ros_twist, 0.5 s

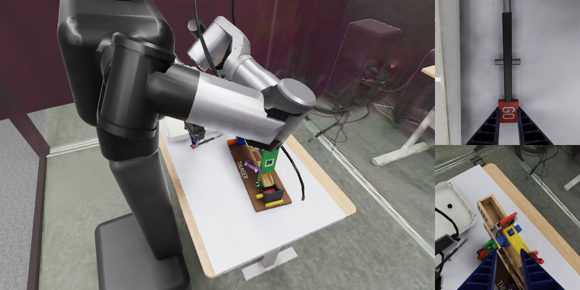R 348 61 331, 54 42 -73, 75 -63 19, 29. L 184 150 15, -2 0 -100, 15 -99 0, 21. Camera -19 -605 821, 26 64 -72, 92 -38 0

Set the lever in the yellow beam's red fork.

right_twist: {linear: {x: -0.013, y: -0.028, z: -0.041}, angular: {x: 0.14, y: -0.08, z: -0.03}}
right_gripper: {position: 0.029}
left_twist: {linear: {x: -0.001, y: 0.000, z: 0.029}, angular: {x: 0.00, y: 0.00, z: 0.01}}
left_gripper: {position: 0.000}
